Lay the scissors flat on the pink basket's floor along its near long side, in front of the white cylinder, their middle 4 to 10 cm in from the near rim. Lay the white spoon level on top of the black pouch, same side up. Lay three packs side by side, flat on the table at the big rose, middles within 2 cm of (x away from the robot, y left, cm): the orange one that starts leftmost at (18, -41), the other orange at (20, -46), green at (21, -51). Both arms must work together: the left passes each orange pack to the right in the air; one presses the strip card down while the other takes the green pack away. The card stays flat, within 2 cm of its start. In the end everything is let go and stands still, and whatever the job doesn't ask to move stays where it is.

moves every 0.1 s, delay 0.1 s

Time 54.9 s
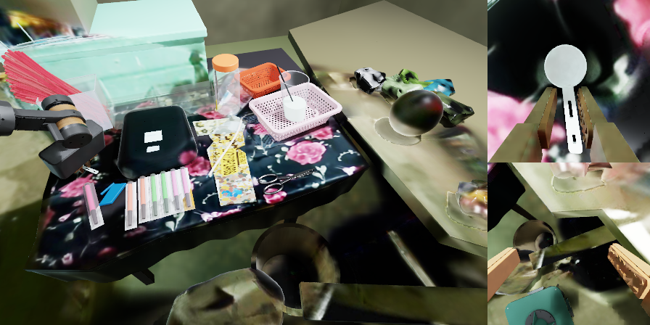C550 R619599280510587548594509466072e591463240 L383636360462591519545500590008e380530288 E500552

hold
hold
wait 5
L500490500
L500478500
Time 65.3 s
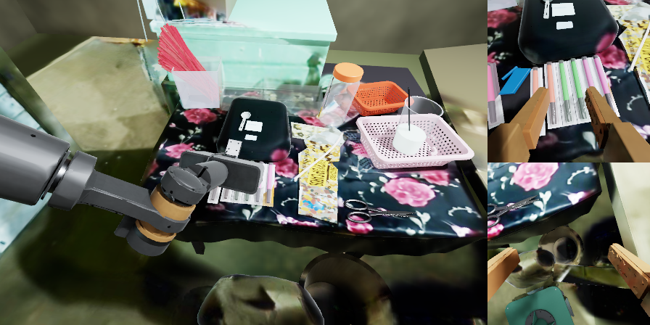C551 R617602279508587548595508468072e590466238 L494610334517571569597500476027e417517277 E500552

B501492521
B501492521
B501492521
B501492521
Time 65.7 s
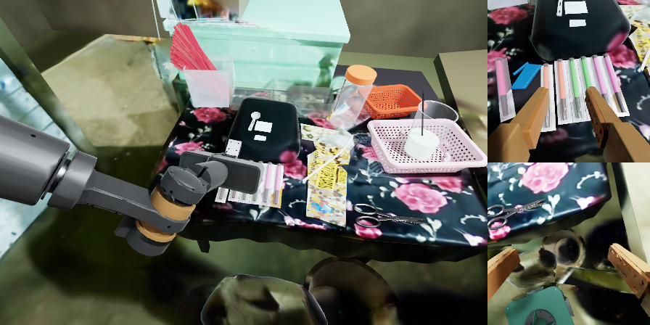C551 R617602279508587548595508468072e590466238 L494610334517571569597500476027e417517277 E500552

B501492521
B502492521
B502492521
B502492521
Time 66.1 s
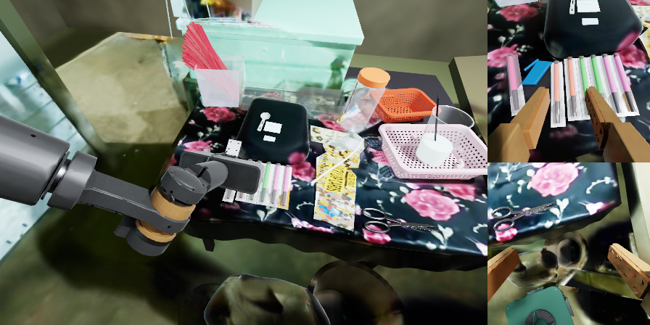C550 R617598275509587548594508466072e589461235 L495606333518571568597500474027e417512278 E500552

B501492521
B501492521
B501492521
B501494516
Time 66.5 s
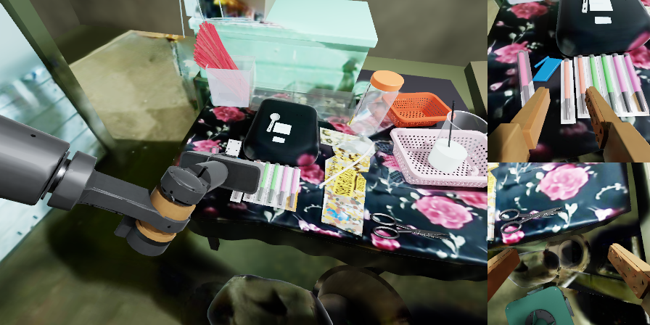C550 R621596279509587548594508467072e593459238 L499604336518571568597500474027e421510281 E500552

B501495510
B500497505
hold
hold
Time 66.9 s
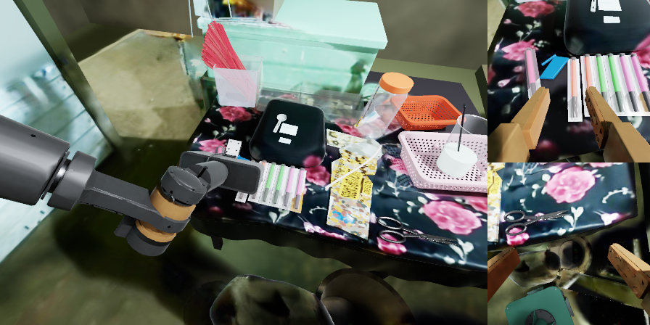C550 R621596278509587548594508466072e593459238 L499604336518571568597500474027e421511281 E500552

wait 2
R497504504499506501500 L503512499
R493507508498511501500 L505523500
R486513516497519502489 L506537499499501500491
R481517522496526504489 L508546498499501501491
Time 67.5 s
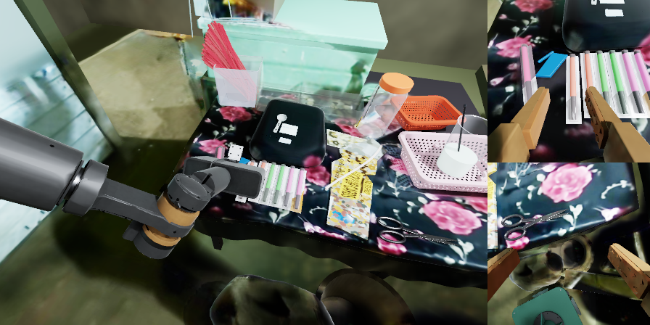C550 R620598280514589544588509453069e586462240 L501610337519570568596500474025e423515282 E500552

R477519526495528504487e453522514 L504539497499500501495
R476520527496530504491e461523515 L501528497
R477520527496530503487 L500516499
R476521527495530504490 L500509499
